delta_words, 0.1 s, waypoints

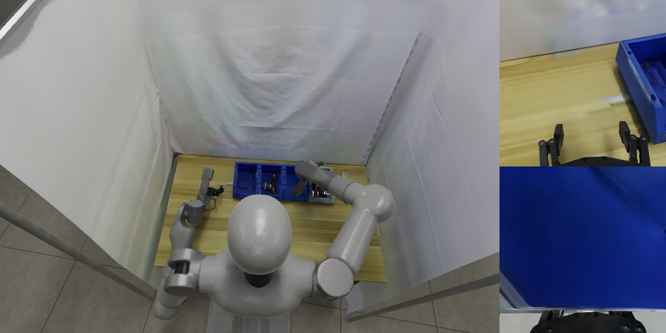R 406 1224 748, 51 77 37, -61 3 79, 37. L -142 1192 659, 17 58 79, 98 0 -21, 70. Camera 1282, 2 84 55, 100 -3 0

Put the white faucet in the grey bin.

R right 4 down 6 away 2 tipnear 3 ccw 2 tipleft 5 close 12
